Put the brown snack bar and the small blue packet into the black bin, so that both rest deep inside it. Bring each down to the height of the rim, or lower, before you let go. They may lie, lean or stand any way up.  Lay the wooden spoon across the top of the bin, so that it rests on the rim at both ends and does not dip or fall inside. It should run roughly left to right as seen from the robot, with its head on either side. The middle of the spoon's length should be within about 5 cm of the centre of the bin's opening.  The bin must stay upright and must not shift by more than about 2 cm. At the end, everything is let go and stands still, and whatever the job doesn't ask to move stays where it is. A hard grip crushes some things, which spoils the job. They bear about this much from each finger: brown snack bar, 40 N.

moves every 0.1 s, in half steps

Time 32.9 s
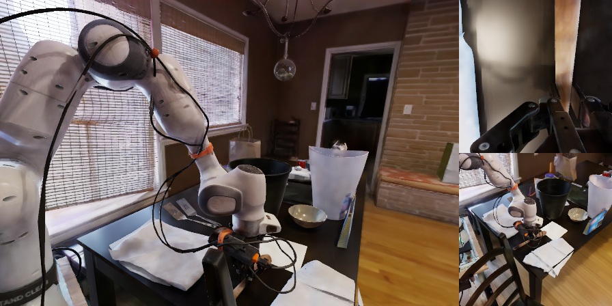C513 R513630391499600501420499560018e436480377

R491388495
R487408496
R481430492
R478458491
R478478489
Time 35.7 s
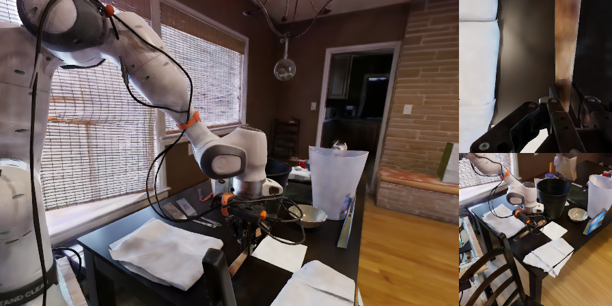C513 R514603392501600498412501548018e421469367

R497304529505444497490
R497302530505442497490
R498310546503440499490
R502320561503438499490
R510346595501438498490
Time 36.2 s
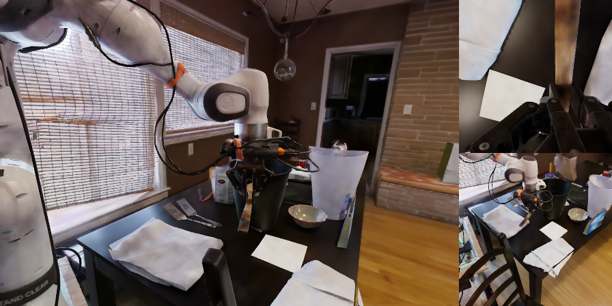C513 R514571397502600500402502518018e408463356

R518366623501438498490
R527406651499438497490
R533436671499436497490
R541472686500438500490
R544496696499438502490
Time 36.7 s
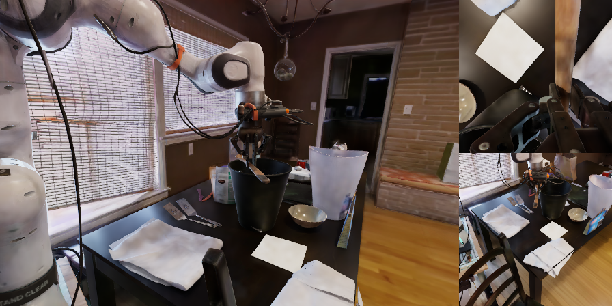C513 R517550421506600501402507481018e409464361

R547510701501438504490
R548514703501438504490
R547514705503438503490
R547512707503438503490
R543518693505442504490
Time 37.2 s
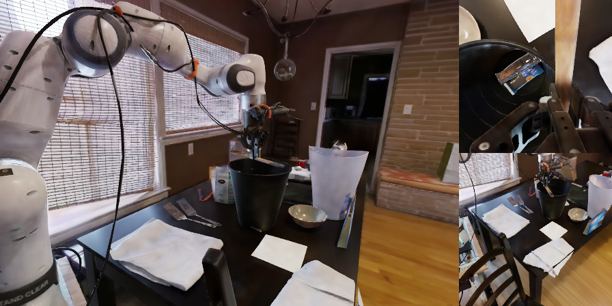C513 R524551457507600501417507444018e424475382

R539528679505446504490
R532546642505462506490
R525560608505476506490
R517562574506486506490
R511556554508490507490
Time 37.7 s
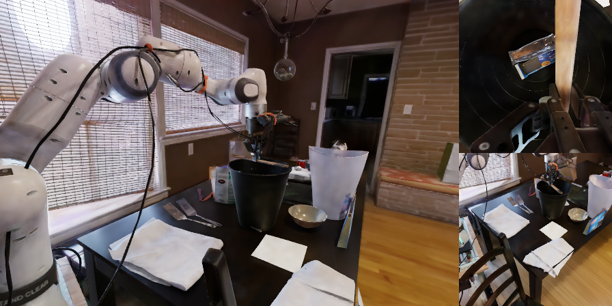C513 R528560475507600500428505431018e433489395

R504542541508492507490
R501532536511494505490
R502520534511494504490
R500512534511494504490
R499508531511494504490
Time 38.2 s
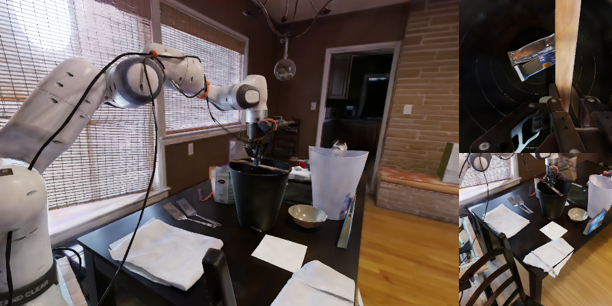C513 R529565476507600500428505430018e435492397

R497506530511494505490
R497506530511494505490
R497506530511494505490
R499506525510496503490
R502506515506498502490
R502504507
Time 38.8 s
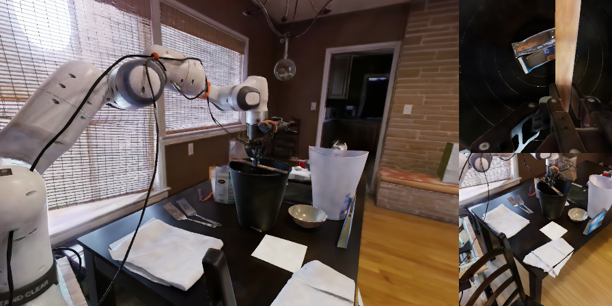C513 R529566480505600504430506429018e435493398

hold
hold
hold
hold
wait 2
R498500499500500500537
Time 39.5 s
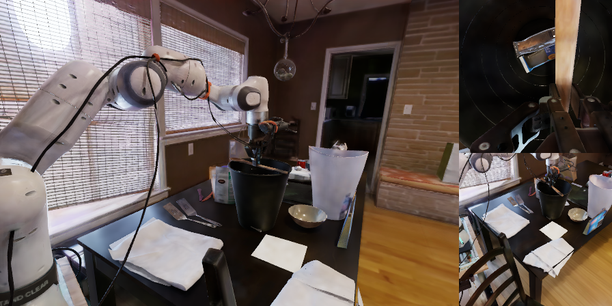C513 R529566480505600505430507429018e436493398

R498500499500500500537
R498500499500500500536
R498500499500500500528
R499486497500500500522
R497474497500500500512
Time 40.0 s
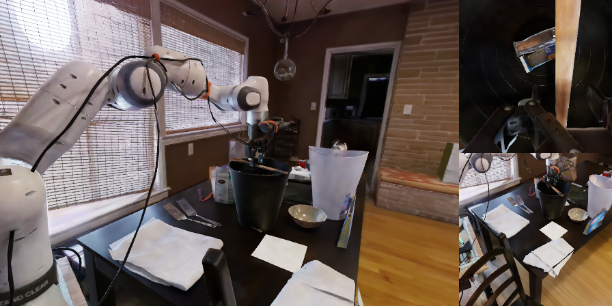C513 R529565480505600505430507429056e436493397

R490436491500500500513
R481404481499500502510
R455386455497500501520
R435380432497500501511
R427402419497500503516
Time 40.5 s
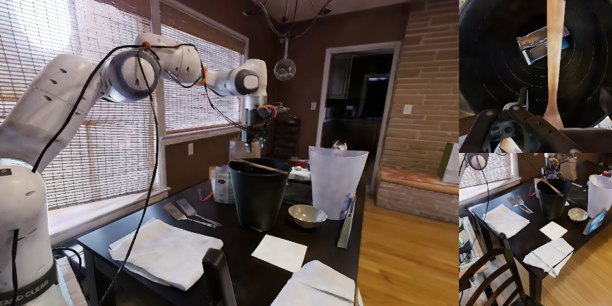C513 R527551479506600507430509429079e433489395

R420426413495500503507
R429458424493500502508
R440480435491500501500
R458496452489500501500
R474506463490500499500
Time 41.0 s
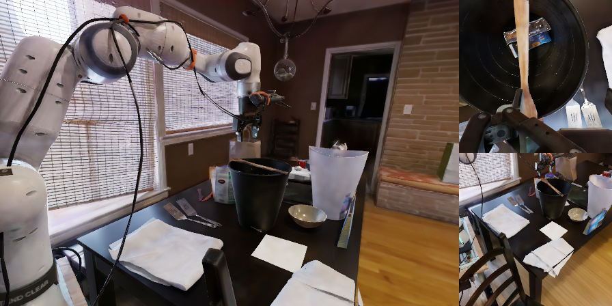C513 R517540470504600508430509429088e425477386

R484508470492500498500
R489506474492500498500
R493504477493500496500
R494500477493500496500
R495500482495500496500
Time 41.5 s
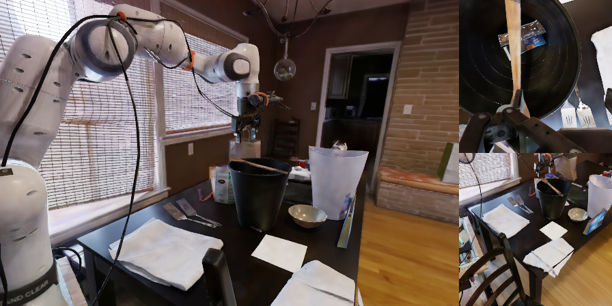C513 R516541468504600506430507429088e424476385

R495498488
R498500493
hold
hold
R503502503
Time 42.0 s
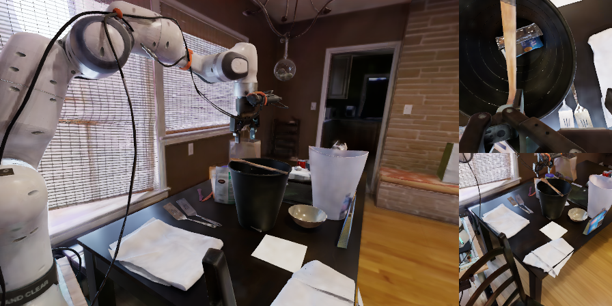C513 R515540466505600505430507429088e422475384

R503500503
R503500503
R503500503
R503500503
R503500503
R503500503
R503500503
R503500503
R503500503
R503500503
R503500503
R503500503
hold
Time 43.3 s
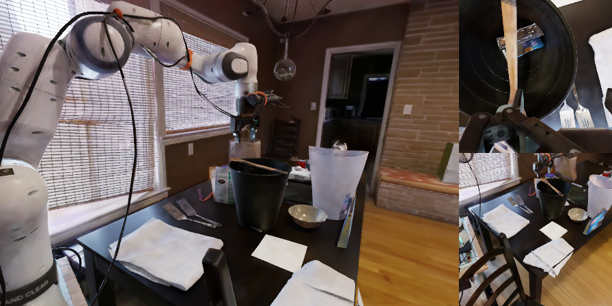C513 R516540467505600505430507429088e422475384

hold
hold
hold
hold
hold
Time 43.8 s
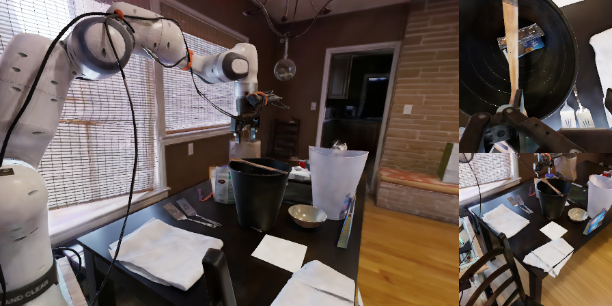C513 R516541467505600505430507429088e423475384

done
